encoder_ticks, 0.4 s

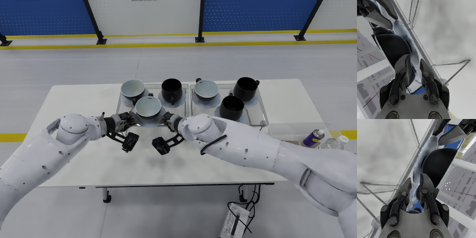R joints -14 -76 -3 -70 -106 -22 12, 581 98 165, 58 58 -57, 32 49 81, 21. L joints 27 -39 -18 -74 130 -13 28, 583 212 165, 54 -62 -57, -28 51 -82, 21. Camera 157 31 780, 57 1 -82, -1 -100 -2
1890,1187,2017,1255,842,1802,2187,21,2357,1604,1842,1205,3525,1900,2369,21

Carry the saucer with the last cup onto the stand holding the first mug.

1915,1304,2037,1087,873,1758,2233,30,2345,1703,1824,1133,3503,1881,2409,30
